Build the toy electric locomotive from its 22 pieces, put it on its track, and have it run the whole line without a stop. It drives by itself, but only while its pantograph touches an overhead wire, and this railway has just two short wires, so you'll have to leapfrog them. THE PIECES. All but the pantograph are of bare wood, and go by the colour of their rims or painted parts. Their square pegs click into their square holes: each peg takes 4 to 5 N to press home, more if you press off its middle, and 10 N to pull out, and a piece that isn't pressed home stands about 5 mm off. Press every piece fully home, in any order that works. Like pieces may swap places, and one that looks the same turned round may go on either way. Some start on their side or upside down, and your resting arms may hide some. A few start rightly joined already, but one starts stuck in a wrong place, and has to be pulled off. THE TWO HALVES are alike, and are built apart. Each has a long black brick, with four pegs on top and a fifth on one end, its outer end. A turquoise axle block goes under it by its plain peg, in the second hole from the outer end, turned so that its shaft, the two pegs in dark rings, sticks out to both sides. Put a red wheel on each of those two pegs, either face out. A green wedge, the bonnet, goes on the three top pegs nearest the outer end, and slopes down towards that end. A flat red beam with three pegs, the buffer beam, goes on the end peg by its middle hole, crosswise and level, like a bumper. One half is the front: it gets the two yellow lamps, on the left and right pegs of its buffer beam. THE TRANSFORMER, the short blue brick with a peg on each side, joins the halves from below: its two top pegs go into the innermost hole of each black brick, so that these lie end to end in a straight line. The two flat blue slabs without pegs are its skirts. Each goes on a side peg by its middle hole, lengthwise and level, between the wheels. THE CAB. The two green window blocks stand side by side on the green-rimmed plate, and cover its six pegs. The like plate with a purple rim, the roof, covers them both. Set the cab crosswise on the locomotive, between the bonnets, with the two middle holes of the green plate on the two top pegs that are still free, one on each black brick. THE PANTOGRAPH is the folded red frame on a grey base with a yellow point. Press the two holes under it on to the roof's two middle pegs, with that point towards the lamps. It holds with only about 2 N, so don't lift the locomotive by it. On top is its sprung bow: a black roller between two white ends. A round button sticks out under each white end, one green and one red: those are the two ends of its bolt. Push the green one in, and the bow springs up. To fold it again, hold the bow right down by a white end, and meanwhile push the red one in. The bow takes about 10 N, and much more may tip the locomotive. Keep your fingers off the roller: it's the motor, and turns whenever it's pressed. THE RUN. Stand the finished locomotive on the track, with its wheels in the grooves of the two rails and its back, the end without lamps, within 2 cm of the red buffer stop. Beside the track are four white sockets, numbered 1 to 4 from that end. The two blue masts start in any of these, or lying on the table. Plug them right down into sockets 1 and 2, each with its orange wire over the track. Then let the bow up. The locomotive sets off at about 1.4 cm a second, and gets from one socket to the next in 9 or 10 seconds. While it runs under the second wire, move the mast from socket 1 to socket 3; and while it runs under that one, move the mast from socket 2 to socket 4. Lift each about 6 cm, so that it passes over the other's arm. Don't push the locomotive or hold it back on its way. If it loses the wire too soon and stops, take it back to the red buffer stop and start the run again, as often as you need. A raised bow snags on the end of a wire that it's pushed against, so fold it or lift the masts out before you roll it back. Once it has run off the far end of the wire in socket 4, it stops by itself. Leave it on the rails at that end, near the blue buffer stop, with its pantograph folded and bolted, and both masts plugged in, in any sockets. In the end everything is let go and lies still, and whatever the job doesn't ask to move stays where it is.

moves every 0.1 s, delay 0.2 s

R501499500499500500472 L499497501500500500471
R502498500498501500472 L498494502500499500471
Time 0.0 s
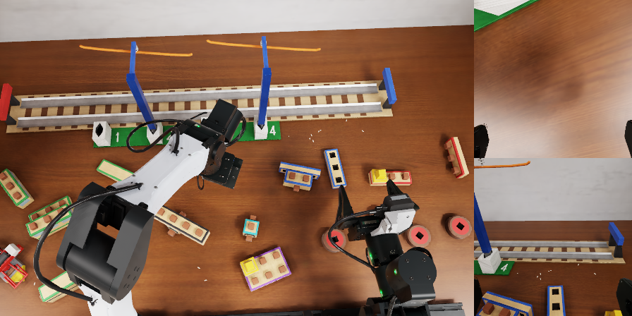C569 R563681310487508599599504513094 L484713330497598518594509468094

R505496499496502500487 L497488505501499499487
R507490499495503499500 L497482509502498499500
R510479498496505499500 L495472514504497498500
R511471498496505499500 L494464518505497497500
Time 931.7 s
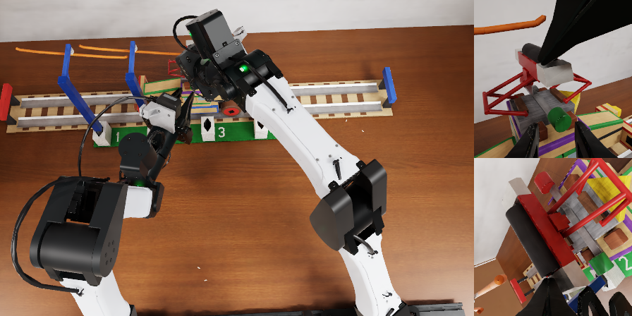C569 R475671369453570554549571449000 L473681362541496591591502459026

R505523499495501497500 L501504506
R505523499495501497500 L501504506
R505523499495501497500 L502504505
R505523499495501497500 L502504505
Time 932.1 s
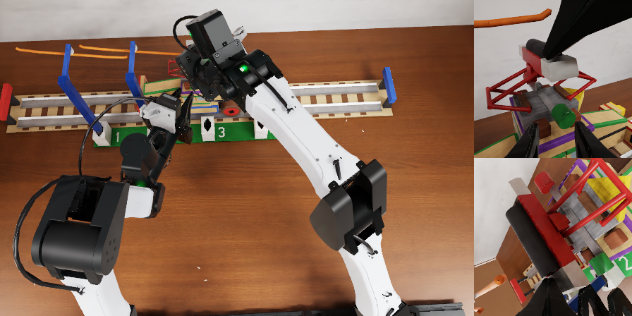C569 R475671369453570554549571449000 L473682362539496592592501461026

R505523499495501497500 L502502505
R505523499495501497500 L502500505
R505523499495501497500 L502500505
R505523499495501497500 L502500505
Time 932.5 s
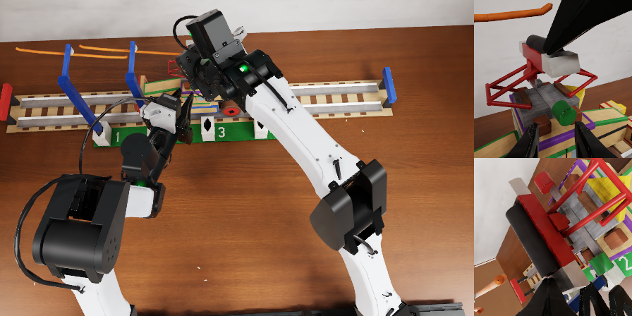C569 R475671369453570554549571449000 L473683362539497592592501461026

R505523499495501497500 L502500505
R505523499495501497500 L502500505
R505523499495501497500 L501501503
R505523499495501497500 L501502502
R505523499495501497500 L501502502
R505523499495501497500 L501502502
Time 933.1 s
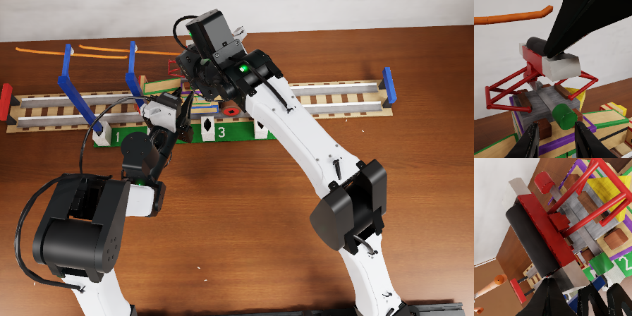C569 R475671369453570554549571449000 L473683363539497592592500461026

R505523499495501497500 L501501502
R505523499495501497500 L501502502
R505523499495501497500 L501500502
R505523499495501497500 L501500502
R505523499495501497500 L501500502
R505523499495501497500 L501500502
R505523499495501497500 L501500502
R505523499495501497500 L503499501500501500500
R505523499495501497500 L506499500501503500500
R505523499495501497500 L506499500501503500500
R505523499495501497500 L504499501
R505523499495501497500 L504498501
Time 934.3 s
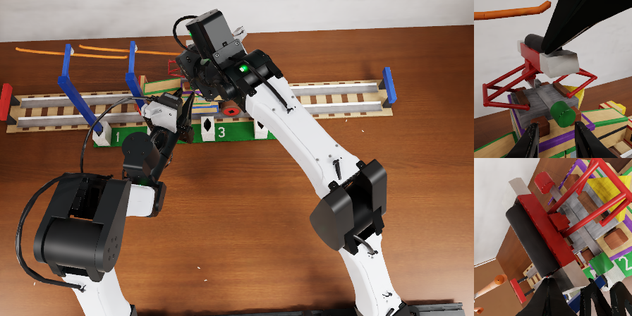C569 R475671369453570554549571449000 L474683363539497592592500461026

R505523499495501497500 L504498501
R505523499495501497500 L503498500
R505523499495501497500 L503498500
R505523499495501497500 L503497500
R505523499495501497500 L503497500
R505523499495501497500 L503497500
R505523499495501497500 L503497500
R505523499495501497500 L503498500
R505523499495501497500 L503498501
R505523499495501497500 L502499501
R505523499495501497500
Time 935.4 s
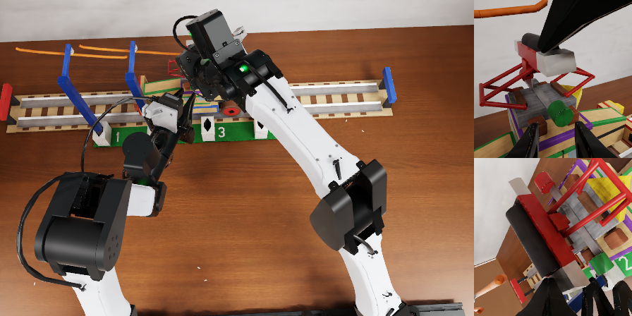C569 R475671369453570554549571449000 L474683363540497591591500460026

R505523499495501497500
R505523499495501497500
R505523499495501497500
R505523499495501497500 L502500500
R505523499495501497500 L503500500500501500500
R505523499495501497500 L502500500
R505523499495501497500
R505523499495501497500
